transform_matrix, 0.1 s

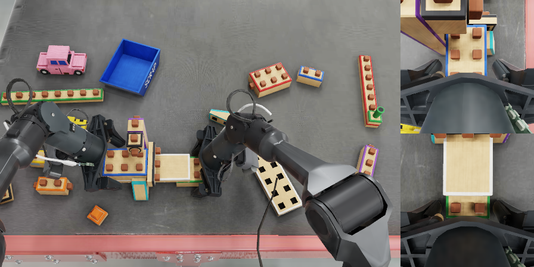R 327 -40 13, -2 39 -92, 100 0 -3, 84. L 328 141 69, 1 -47 -88, -100 1 -1, 81. Camera -6 -4 840, 46 -5 -88, -4 -100 3
right matrix: 0.013 1.000 -0.022 0.327 0.922 -0.003 0.388 -0.040 0.388 -0.025 -0.921 0.013; gripper: 0.084
left matrix: -0.015 -1.000 0.009 0.328 -0.884 0.009 -0.467 0.141 0.467 -0.015 -0.884 0.069; gripper: 0.081

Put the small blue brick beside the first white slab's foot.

right gripper: 0.086
left matrix: -0.015 -1.000 0.008 0.328 -0.884 0.009 -0.467 0.141 0.467 -0.014 -0.884 0.069; gripper: 0.079
